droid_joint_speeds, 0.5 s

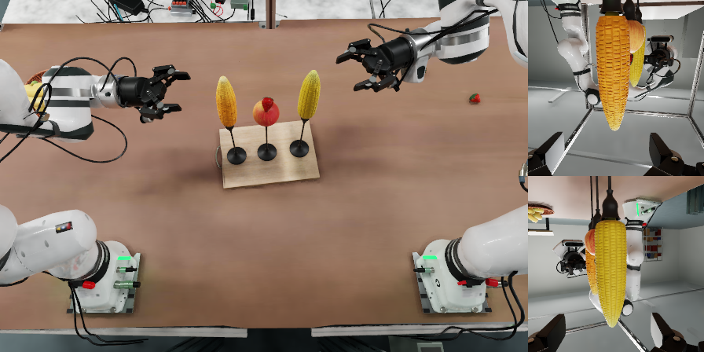R joints 4 13 4 -121 79 80 45, 431 -180 369, -40 92 -1, -92 -40 0, 89. L joints 21 3 -22 -144 -90 76 -35, 379 225 377, -15 -97 20, 99 -16 0, 89. Camera -102 16 1030, 36 2 -93, 0 -100 -2

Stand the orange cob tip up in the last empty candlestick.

[0.00, 0.00, 0.00, 0.00, 0.00, 0.00, 0.00, 0.00, 0.00, 0.00, 0.00, 0.00, 0.00, 0.00, 0.00, 0.00]
